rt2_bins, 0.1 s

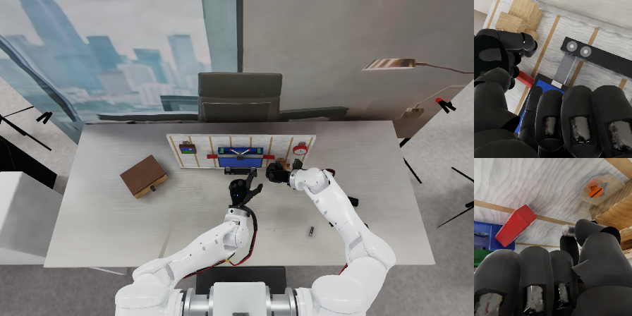R 553 -159 100, 77 -5 -64, -4 -100 3, 6, tips -10 -140 187, -3 -150 184, -19 -118 105, -9 -115 98, 5 -116 88. L 468 -81 141, 46 -83 -30, 89 43 17, 32, tips -22 135 201, -15 169 194, -13 122 113, 1 121 103, 13 122 91. Camera 22 -5 1233, 45 1 -89, -2 -100 -2

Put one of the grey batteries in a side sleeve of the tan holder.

0 128 128 128 128 128 128 255 128 128 128 128 128 128 128 128 128 128 128 128 128 128 128 128 128 128 128 128 128 164 128 128 128 128 128 128 128 128 128 128 128 128 128 128 128
